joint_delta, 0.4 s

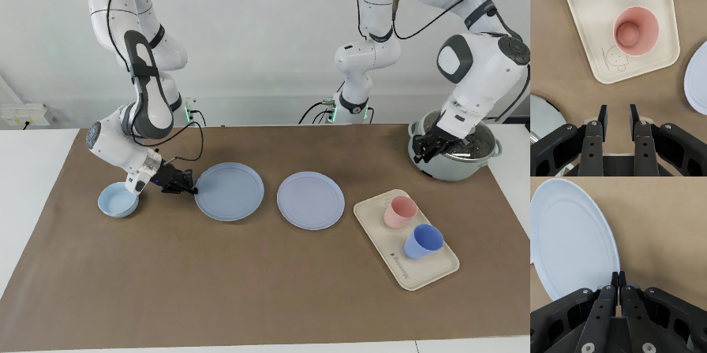R joints 2 5 4 -131 45 129 -29, 501 -231 62, -4 56 -83, 8 -83 -56, 4. L joints 9 -9 -5 -119 -7 109 5, 505 450 219, 0 -9 -100, 7 -99 9, 27. Camera 1024 -25 892, -57 3 -82, 3 100 1

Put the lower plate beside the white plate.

R507557511535532521493496 L500500500500500500500501
